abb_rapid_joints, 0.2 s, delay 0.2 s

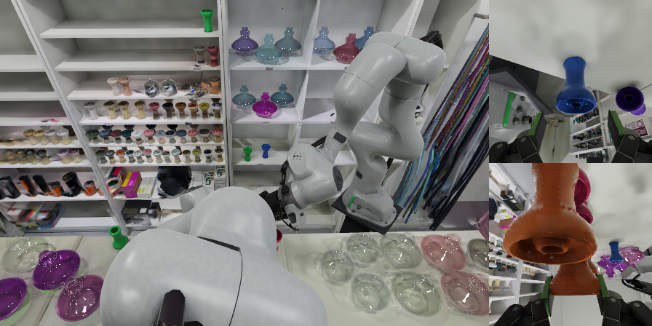R joints 109 0 -34 -142 -96 150 -54, 204 47 399, 62 42 -66, -56 83 -1, 54. L joints 0 -27 -58 -162 -44 109 -7, 73 241 319, -51 11 -85, -22 -98 0, 80. Camera -206 473 1136, 53 -55 -65, -72 -69 0
T_ROB_R: MoveAbsJ [108.7,0.0,-34.1,-141.9,-95.6,150.3,-54.0], vmax, fine, tool0;
T_ROB_R: g_MoveTo 53.9;
T_ROB_L: MoveAbsJ [0.0,-27.3,-58.3,-162.0,-44.4,108.6,-7.0], vmax, fine, tool0;
T_ROB_L: g_MoveTo 79.9;

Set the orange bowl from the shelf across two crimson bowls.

T_ROB_R: MoveAbsJ [108.5,0.6,-34.2,-142.1,-95.8,150.9,-53.4], vmax, fine, tool0;
T_ROB_R: g_MoveTo 13.6;
T_ROB_L: MoveAbsJ [0.2,-26.3,-59.6,-162.6,-45.3,110.2,-6.8], vmax, fine, tool0;
T_ROB_L: g_MoveTo 80.2;
